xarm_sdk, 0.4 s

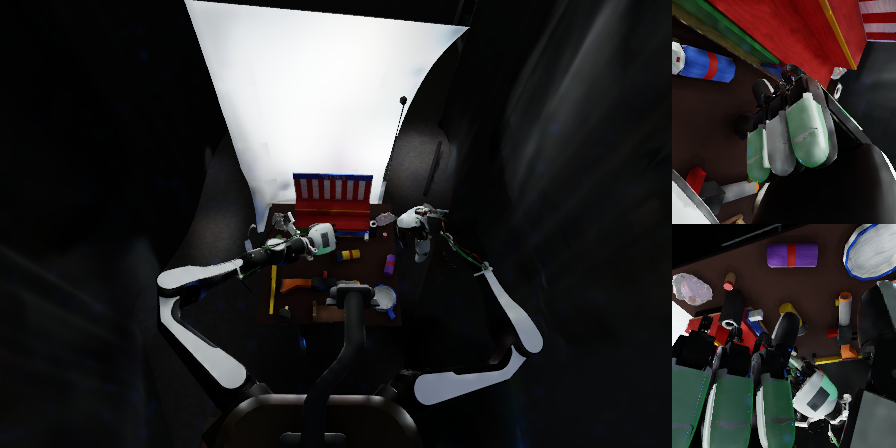R 403 -259 180, -53 45 -72, -83 -42 36, 53, tips 45 109 70, 47 33 76, 21 76 6, 35 74 -11, 48 72 -25. L 501 47 62, 17 5 -98, 39 -92 2, 76, tips 29 -120 75, 29 -19 79, 20 -73 13, 36 -71 1, 49 -73 -16. Camera -101 -20 1123, 54 0 -84, 0 -100 1
right.set_servo_cartesian([403.3, -258.5, 179.8, 153.7, 36.7, -79.6])
right.set_gripper_position(478)
right.move_thumb(44.6, 109.2, 70.1)
right.move_index(47.0, 32.9, 76.0)
right.move_middle(21.5, 76.0, 5.6)
right.move_ring(34.6, 73.5, -10.5)
right.move_little(48.1, 72.5, -25.0)
left.set_servo_cartesian([501.3, 47.1, 61.6, 178.8, -10.4, 23.5])
left.set_gripper_position(663)
left.move_thumb(28.8, -119.6, 75.0)
left.move_index(29.4, -19.0, 78.9)
left.move_middle(19.9, -73.0, 13.4)
left.move_ring(35.8, -71.5, 1.3)
left.move_little(48.9, -72.9, -15.8)

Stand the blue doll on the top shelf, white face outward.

right.set_servo_cartesian([403.1, -258.5, 179.8, 153.7, 36.7, -79.6])
right.set_gripper_position(455)
right.move_thumb(44.5, 110.0, 70.2)
left.set_servo_cartesian([506.9, 46.4, 59.6, 179.8, -18.6, 12.2])
left.set_gripper_position(785)
left.move_thumb(28.3, -122.5, 74.9)
left.move_index(28.8, -16.1, 78.9)
